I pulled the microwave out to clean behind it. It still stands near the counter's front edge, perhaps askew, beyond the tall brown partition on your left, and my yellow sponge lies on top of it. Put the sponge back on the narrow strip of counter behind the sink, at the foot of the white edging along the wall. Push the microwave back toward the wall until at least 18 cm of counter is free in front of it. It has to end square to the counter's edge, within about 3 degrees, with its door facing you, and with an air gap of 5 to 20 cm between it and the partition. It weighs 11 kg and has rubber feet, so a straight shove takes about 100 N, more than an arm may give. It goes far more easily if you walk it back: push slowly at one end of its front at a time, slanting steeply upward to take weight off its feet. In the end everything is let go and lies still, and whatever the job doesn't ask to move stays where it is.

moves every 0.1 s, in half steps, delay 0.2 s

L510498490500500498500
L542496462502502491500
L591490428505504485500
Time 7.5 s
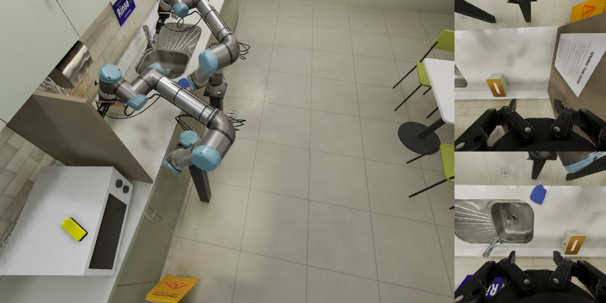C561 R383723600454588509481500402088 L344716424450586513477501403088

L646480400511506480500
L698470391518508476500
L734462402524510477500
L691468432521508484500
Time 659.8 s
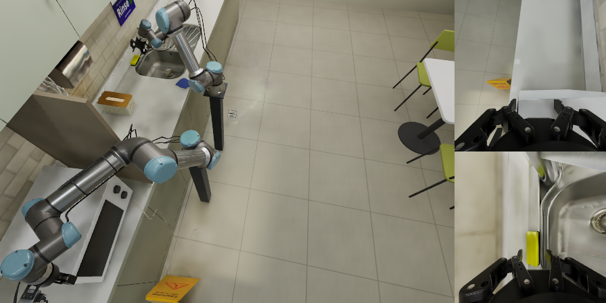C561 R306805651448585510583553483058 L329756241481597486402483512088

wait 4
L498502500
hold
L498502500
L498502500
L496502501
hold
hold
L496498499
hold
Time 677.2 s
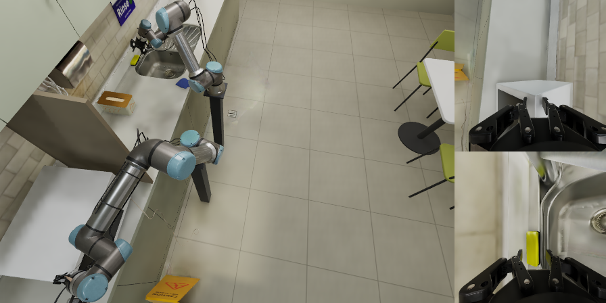C561 R306805651448585510583553483058 L337755243430571508430429508040

hold
hold
hold
L500500502500500500493
L500500502500500500493
L500500502500500500493
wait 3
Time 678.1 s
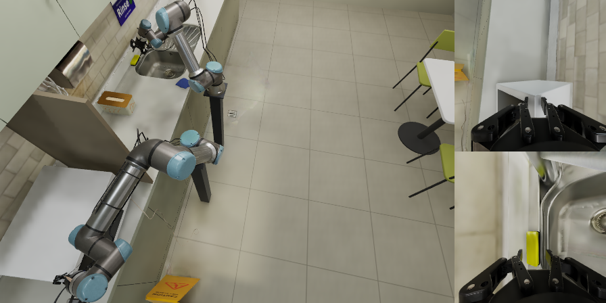C561 R306805651448585510583553483058 L337755243430571508430429508033

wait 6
L500500498500500500494
L500500498500500500494
L500500498500500500490
L500500500500500500490
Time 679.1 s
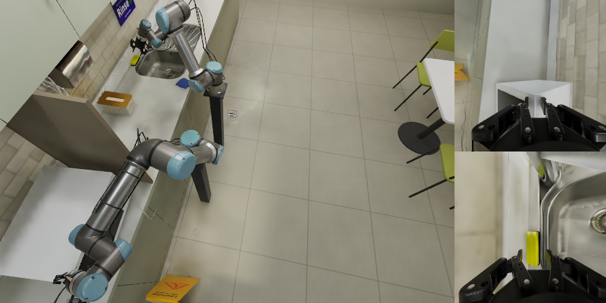C561 R306805651448585510583553483058 L337755243430571508430429508033

L500502500500500500495
hold
hold
hold
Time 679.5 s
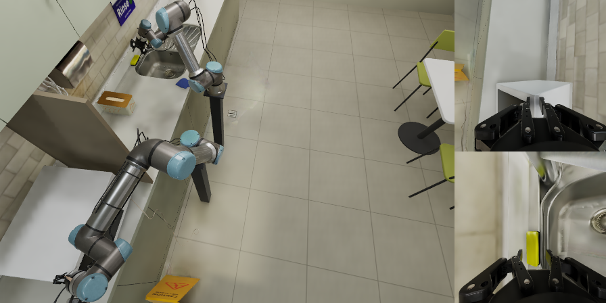C561 R306805651448585510583553483058 L337755243430571508430429508025

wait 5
L500502500500500500494
L500502500500500500494
L500502500500500500489
L500502500500500500490
L500502500500500500489
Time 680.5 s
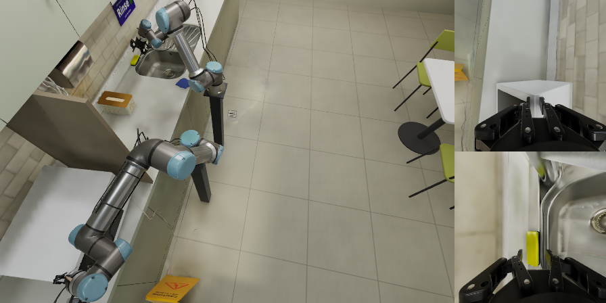C561 R306805651448585510583553483058 L337755243430571508430429508025

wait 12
L498502500
L498500500
hold
L496500501
L496500501
L496498501
L494498501
L494498501
L492498501
L492498501
L492496503
L491496504
L491496504
L491496504
L489494504
L489494504
L487494504
L487494504
L487492504
L487492504
L487492504
L485492505
L485492505
L487492504
L487492504
L487492504
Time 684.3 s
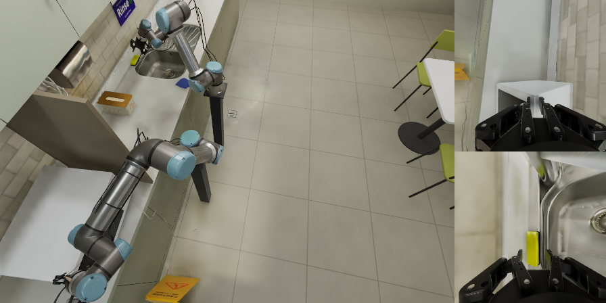C561 R306805651448585510583553483058 L337755242430571507429430507024

L485492505
L485492505
L487492504
L487492504
L487492504
L485492505
L485492505
L485492505
L485492505
L485492505
L485492505
L485492505
L483492505
L483490505
L483490505
L483490505
L483490505
L483490505
L483490505
L483490505
L483490505
L483490505
L483490505
L483490505
L483490505
L483490505
L483490505
L483490505
L487492504
L487492504
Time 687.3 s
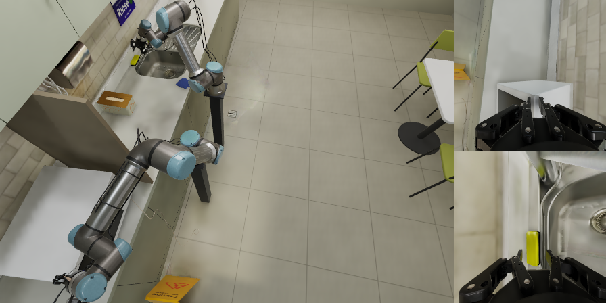C561 R306805651448585510583553483058 L337755242430571507429430507023

L489492504
L489492504498502502478
L489494504
L489494504
L489492504
L489492504
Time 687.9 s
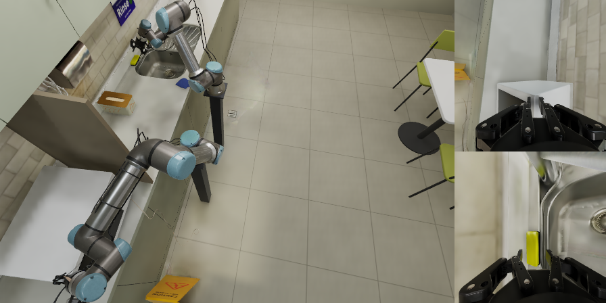C561 R306805651448585510583553483058 L337755242430571507429430507022

L487492504
L487494504
L492496501
L492496503
L492496503
L492496503
L492496503
L492496503
L492496503
L492496503
L492496503
L492496503
L492494503
L492494503
L492494503
L490494502
L491494504
L491494504
L491494504
L490494502
L490494502
L490492502
L491492504
L489492504
L489492504
L488494502
L488492502
L490492502
L489494504
L489494504
L489494504
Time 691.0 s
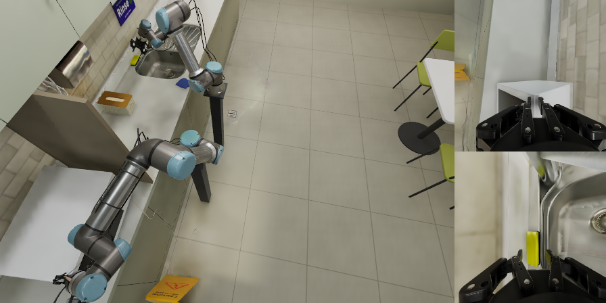C561 R306805651448585510583553483058 L337755242430571507429430507021

L489494504
L489492504
L489492504
L489494504
L489492504
L489492504
L488492502
L488492502
L488492502
L489492504
L487492504
L487492504
L486490503
L486490503
L487490504
L487490504
L500500500500500500490
L500500500500500500481
L498502498500500500484
L498502500500500500484
L506508499500500500485
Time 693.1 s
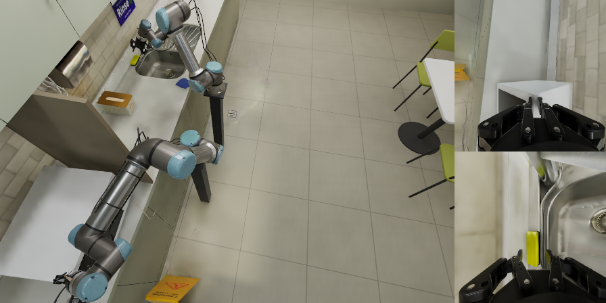C561 R306805651448585510583553483058 L338754243430571507429430507017

L513516496
L511516496500500500538
L514514497500500500539
L512514498500500500539
L512514498502500498539
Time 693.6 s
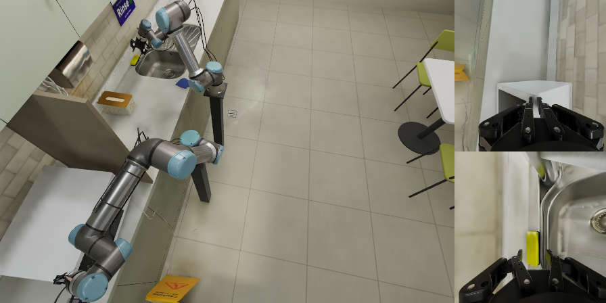C561 R306805651448585510583553483058 L338754242430571507429430508014

L510508500502500500528
L510508500502500500512
L508506501
L506506501
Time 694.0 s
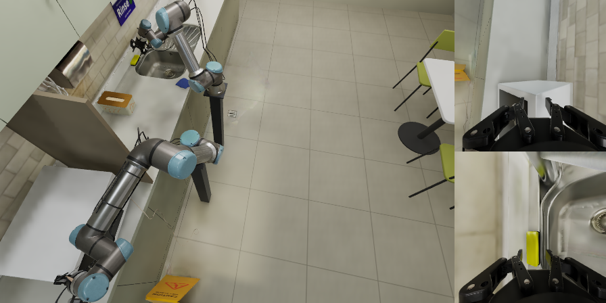C561 R306805651448585510583553483058 L339755242430571507429430508054

L504506501
L502504502
hold
hold
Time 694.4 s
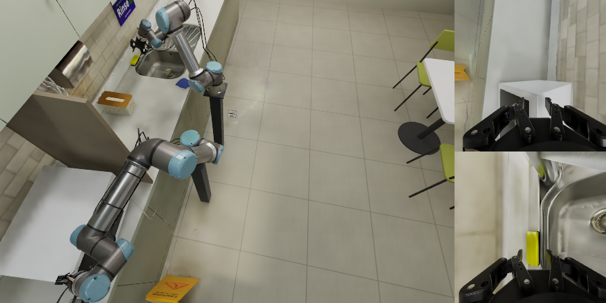C561 R306805651448585510583553483058 L340755242430571508429430507053

hold
L500498500
L502496500
L504494499
L506494499
L504492499
L502492500
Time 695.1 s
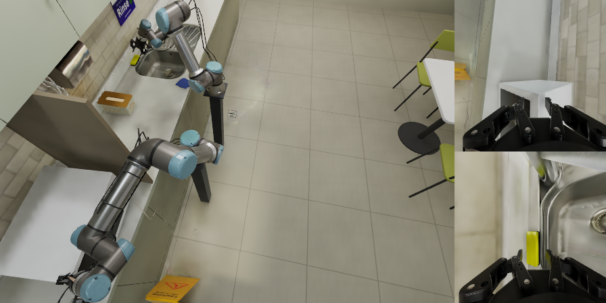C561 R306805651448585510583553483058 L340756242430571508429430507053

L502492500
L500492498
L500492498
L500492498
L500494500
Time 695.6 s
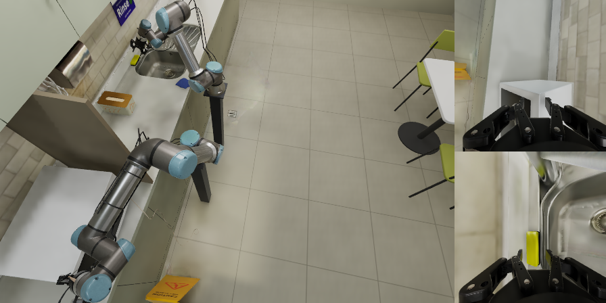C561 R306805651448585510583553483058 L340756242430571508429430507053

hold
hold
hold
L491504498
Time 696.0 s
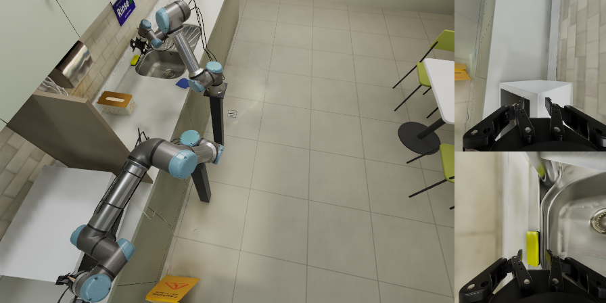C561 R306805651448585510583553483058 L340755242430571508429430507053

L476508490
L467510488
L470512489
L476514492
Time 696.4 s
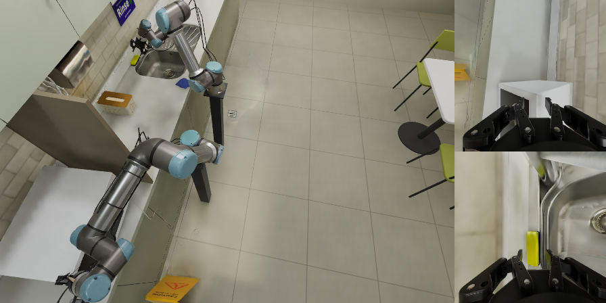C561 R306805651448585510583553483058 L340754242430571508429430507053

L485510495
L491510498
L495508497
L498508498
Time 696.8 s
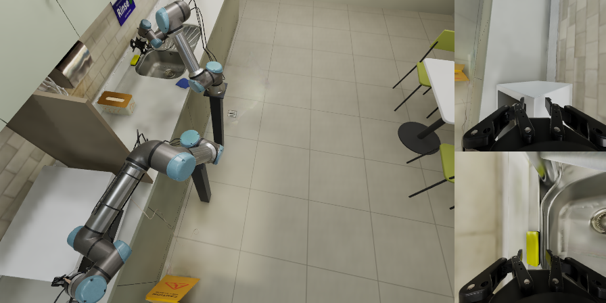C561 R306805651448585510583553483058 L337755241430571508429430507053

L498506498
L498506500
hold
hold
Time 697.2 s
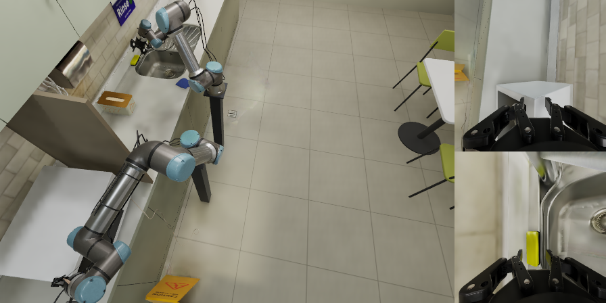C561 R306805651448585510583553483058 L336755241430571508429430507053

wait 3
L500502500
L500500500500500502492
L498500500500500502492
L498502500500500502487
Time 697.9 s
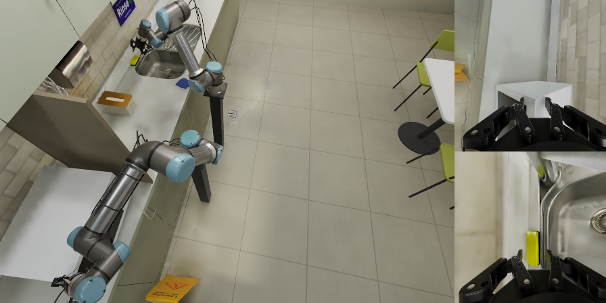C561 R306805651448585510583553483058 L336756241430571508429430507053

L498502500500500500487
L498502500500500500490
L498502498500500500491
L500502498500500500495
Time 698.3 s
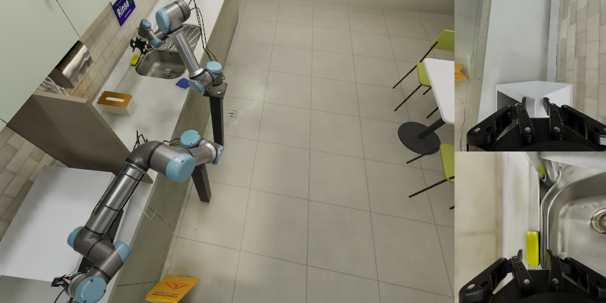C561 R306805651448585510583553483058 L336756241430571508430429507043

hold
hold
hold
hold
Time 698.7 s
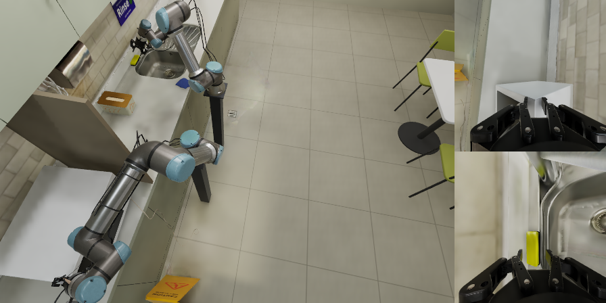C561 R306805651448585510583553483058 L336756241430571508430429507036

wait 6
L500500500500500500489
L500500500500500500489
L500500500500500500489
hold
hold
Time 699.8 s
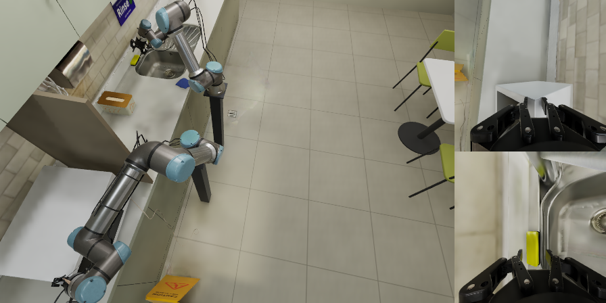C561 R306805651448585510583553483058 L336756241430571508430429507035

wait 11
L498500500
hold
hold
hold
L496500501
L496500501
L496500501
L494498501
L494498501
L494498501
L494498501
L492498501
L492498501
L492498501
L490498502
L490498500
L490496500
L490496500
L488496500
L488496500
L488496500
L488496500
L488496500
L488496500
L488496500
L488496500
L488496502
L488496502
L488496502
L488496502
L488496502
L488496502
L488496500
L488496500
L488496500
L488496500
L486496501
L486496501
L486496501
L486496501
L486496501
L486496501
L486496501
L486496501
L486496501
L486496501
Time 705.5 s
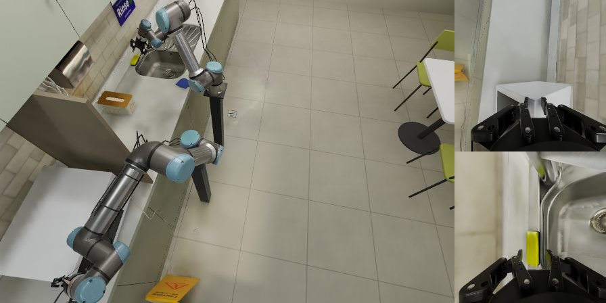C561 R306805651448585510583553483058 L336756240430571508429430506034

L500500500500500500490
hold
hold
hold
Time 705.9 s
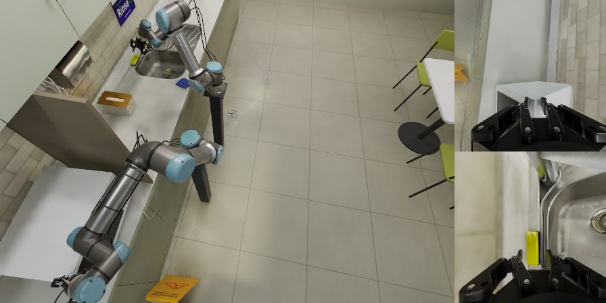C561 R306805651448585510583553483058 L336756240430571508429430507034

L500500500500500500520
L500500500500500500520
L500500500500500500520
L500500500500500500520
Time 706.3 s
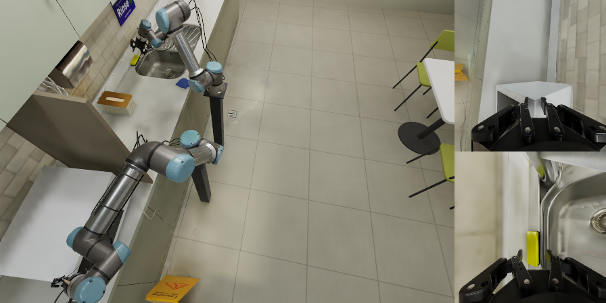C561 R306805651448585510583553483058 L336756240430571508429430507033

L500498500500500500511
hold
hold
hold
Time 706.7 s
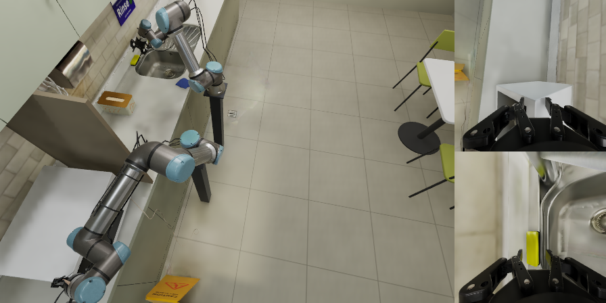C561 R306805651448585510583553483058 L336756240430571508429430506053

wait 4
L500498500500500500513
L500498500500500500513
L500496500500500500513
L500496500500500500513
hold
